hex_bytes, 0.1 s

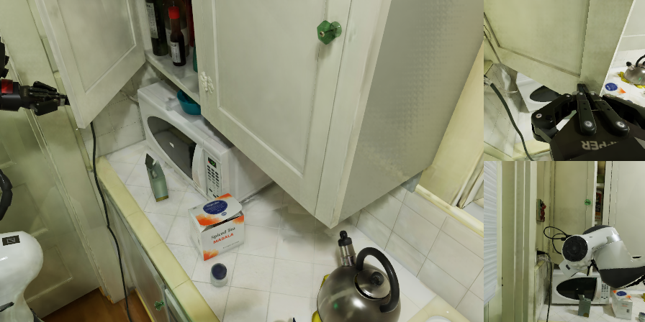R -436 534 858, 87 33 37, 39 1 -92, 0. Camera 944, 0 65 76, 100 0 0

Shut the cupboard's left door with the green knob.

8678888F981D7E07F3FFF
